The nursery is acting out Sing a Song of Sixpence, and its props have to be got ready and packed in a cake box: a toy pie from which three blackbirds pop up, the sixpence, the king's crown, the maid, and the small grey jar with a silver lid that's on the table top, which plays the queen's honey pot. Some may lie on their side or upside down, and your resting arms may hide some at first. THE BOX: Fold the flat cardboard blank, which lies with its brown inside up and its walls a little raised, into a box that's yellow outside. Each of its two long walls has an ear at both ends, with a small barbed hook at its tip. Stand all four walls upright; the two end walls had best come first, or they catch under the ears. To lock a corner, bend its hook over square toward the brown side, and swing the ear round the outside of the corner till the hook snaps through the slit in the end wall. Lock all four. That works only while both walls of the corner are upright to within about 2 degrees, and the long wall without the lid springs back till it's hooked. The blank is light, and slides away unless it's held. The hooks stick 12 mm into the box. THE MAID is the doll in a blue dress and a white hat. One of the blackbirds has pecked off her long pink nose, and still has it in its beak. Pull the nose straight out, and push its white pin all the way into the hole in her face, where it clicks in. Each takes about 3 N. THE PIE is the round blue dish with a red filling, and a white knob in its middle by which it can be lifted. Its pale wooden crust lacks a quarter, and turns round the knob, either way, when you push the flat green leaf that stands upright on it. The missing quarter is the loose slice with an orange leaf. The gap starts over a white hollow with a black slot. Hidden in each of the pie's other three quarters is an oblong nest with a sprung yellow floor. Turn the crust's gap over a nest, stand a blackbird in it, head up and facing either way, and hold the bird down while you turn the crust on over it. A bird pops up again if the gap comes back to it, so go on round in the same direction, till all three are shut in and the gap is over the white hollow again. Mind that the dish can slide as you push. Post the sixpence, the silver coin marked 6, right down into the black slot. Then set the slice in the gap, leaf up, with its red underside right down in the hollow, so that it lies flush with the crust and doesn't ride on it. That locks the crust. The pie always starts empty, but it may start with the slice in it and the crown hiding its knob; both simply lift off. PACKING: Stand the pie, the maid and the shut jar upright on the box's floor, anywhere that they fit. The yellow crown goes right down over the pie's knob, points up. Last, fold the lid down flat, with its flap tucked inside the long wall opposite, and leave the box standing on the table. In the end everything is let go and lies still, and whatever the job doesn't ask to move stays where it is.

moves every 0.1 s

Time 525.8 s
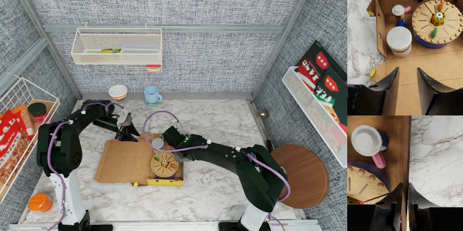C550 R514689345506584554600493500008 L462669360591540487485504401027

R497488507522503501500 L516485517498501499500
R497488508522503501500 L529489517498499503500
R498487509521503501500 L540494516497497506500
R498487510518504502500 L535498511498497507500
R498486510517504502500 L535500513499495509500
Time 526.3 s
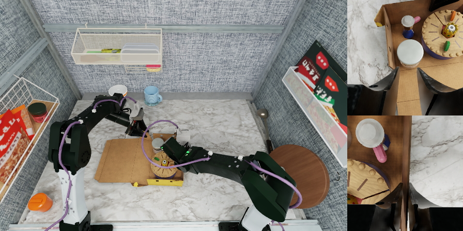C550 R514689344506574567600492500008 L473669365589544485483501401027

R498486509517504502500 L534500516501493511500
R498486508517503502500 L539500519502492513500
R498486508515503502500 L532497515503494510500
R498486509512503502500 L533496517503494510500
R498486509509503502500 L532500518502492511500
